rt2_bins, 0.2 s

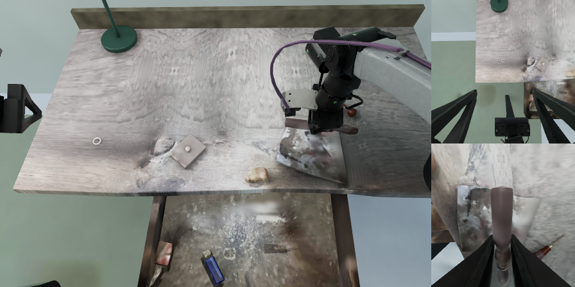R 429 -162 62, 1 7 -100, 99 -13 0, 24. L 281 394 305, 49 0 -87, 0 -100 0, 90. Camera 19 29 672, 50 7 -86, 5 -100 -5

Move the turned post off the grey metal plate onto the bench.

0 134 105 135 128 127 119 202 128 128 128 128 128 128 0
